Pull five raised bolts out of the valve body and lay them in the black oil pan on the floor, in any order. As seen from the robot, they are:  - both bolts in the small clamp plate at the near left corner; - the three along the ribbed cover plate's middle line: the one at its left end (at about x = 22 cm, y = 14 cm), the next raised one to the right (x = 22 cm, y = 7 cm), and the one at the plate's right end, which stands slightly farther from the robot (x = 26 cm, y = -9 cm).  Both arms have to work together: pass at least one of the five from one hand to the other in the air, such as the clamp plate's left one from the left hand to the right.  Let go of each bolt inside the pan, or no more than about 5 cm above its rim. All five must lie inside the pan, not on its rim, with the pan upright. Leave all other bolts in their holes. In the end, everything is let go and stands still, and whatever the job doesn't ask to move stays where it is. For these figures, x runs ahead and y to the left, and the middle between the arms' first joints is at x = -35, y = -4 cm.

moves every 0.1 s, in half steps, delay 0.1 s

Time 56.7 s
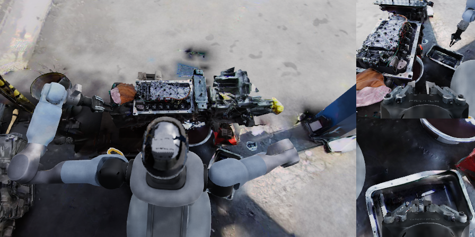C563 R592894346488596526563488576010e622734327 L414761401571569514519501402023e354717300

R546616474492510477492
R536616479492510477492
R521608492494508478492e442602497
R512598497494508480492e440596485
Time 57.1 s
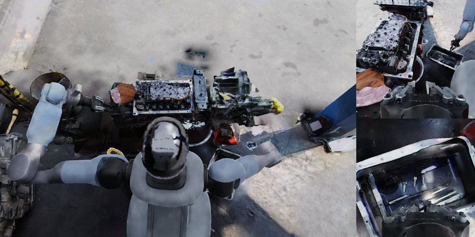C563 R598917342505598520566482573010e611753330 L414761401571569514519501402023e354717300

R512586497497508484492
R508578501497506488492
R514564499497504490492
R514554501499502492492
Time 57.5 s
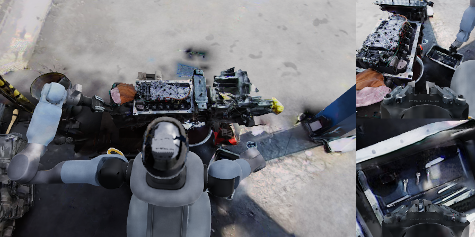C563 R598932341513598517568479570010e601767329 L414761401571569514519501402023e354717300

R512540499
R508532499
R510516501500500498515
R508504499500500498516e501506488
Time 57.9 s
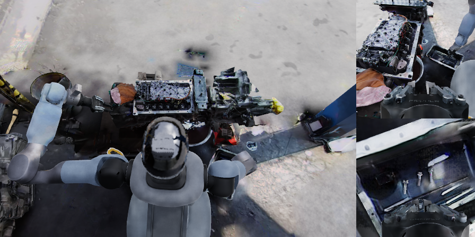C563 R599940342516597517568477570011e593775326 L414761401571569514519501402023e354717300

R506500497500500500513e505502490
R503500494
R506500495
R506500495
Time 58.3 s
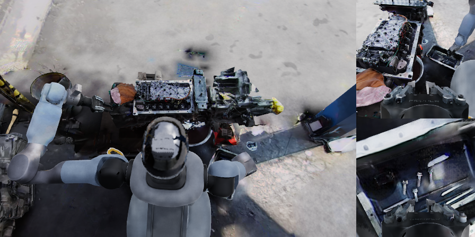C563 R599940342515597517568477570024e593776326 L414761401571569514519501402023e354717300

R506500495
R506500495
R506500495
R504500498
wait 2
